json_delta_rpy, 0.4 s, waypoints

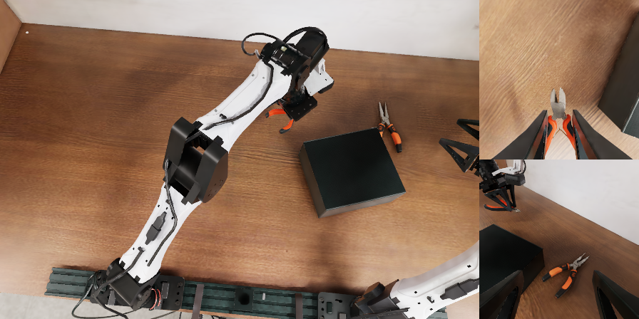R 382 -415 183, 63 71 -31, 75 -66 3, 66. L 453 -77 112, 20 -26 -94, -77 -64 1, 25. Camera 8 32 803, 39 3 -92, 10 -100 1

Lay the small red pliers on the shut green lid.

{"right": {"grip": 0.70}, "left": {"position": {"x": -88.1, "y": -141.0, "z": 35.2}, "rotation": {"roll": -9.1, "pitch": -6.8, "yaw": 25.6}, "grip": 0.01}}
